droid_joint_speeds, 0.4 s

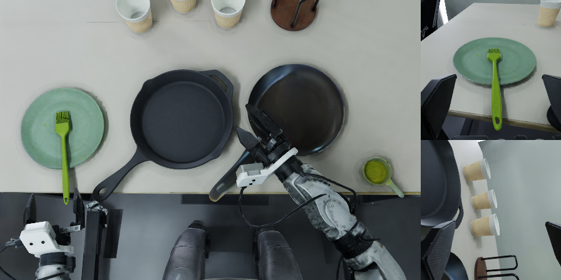R joints -23 -38 29 -17 -31 1 9, 338 -34 130, 76 65 -7, 22 -16 96, 82. L joints 42 34 28 -22 -45 -5 -8, 201 328 89, 97 15 -19, 16 -99 -1, 79. Camera 149 8 865, 20 3 -98, 0 -100 -3

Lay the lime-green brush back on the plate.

[0.00, 0.00, 0.00, 0.00, 0.00, 0.00, 0.00, 0.00, -0.01, 0.00, 0.00, 0.00, 0.00, 0.01, 0.00, 0.00]
